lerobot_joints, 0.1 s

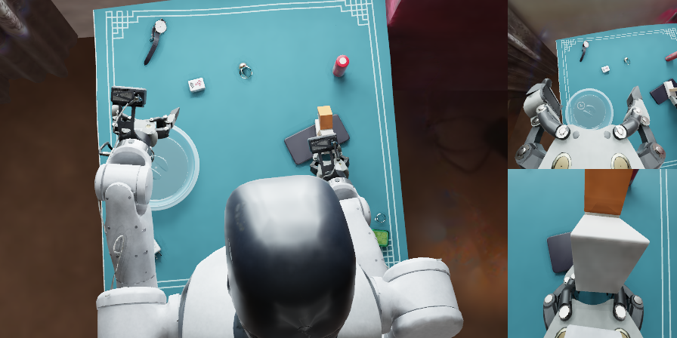R joints -106 -86 80 -98 -93 6 22, 367 -173 30, 77 6 -63, 12 -99 5, 30. L joints 89 -85 -93 -125 78 -7 -65, 453 239 271, 78 -13 -61, -15 -99 2, 121. Camera 81 35 1677, 15 -1 -99, -8 -100 0
{"right_j1.pos": -106.2, "right_j2.pos": -86.3, "right_j3.pos": 79.7, "right_j4.pos": -98.3, "right_j5.pos": -93.5, "right_j6.pos": 5.9, "right_j7.pos": 22.3, "right_grip.pos": 25, "left_j1.pos": 89.4, "left_j2.pos": -85.5, "left_j3.pos": -93.3, "left_j4.pos": -125.4, "left_j5.pos": 78.0, "left_j6.pos": -7.2, "left_j7.pos": -64.9, "left_grip.pos": 100}

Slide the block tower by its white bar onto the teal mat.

{"right_j1.pos": -106.4, "right_j2.pos": -86.2, "right_j3.pos": 79.7, "right_j4.pos": -99.0, "right_j5.pos": -93.6, "right_j6.pos": 5.9, "right_j7.pos": 22.8, "right_grip.pos": 0, "left_j1.pos": 89.4, "left_j2.pos": -85.5, "left_j3.pos": -93.3, "left_j4.pos": -125.4, "left_j5.pos": 78.0, "left_j6.pos": -7.2, "left_j7.pos": -64.9, "left_grip.pos": 100}
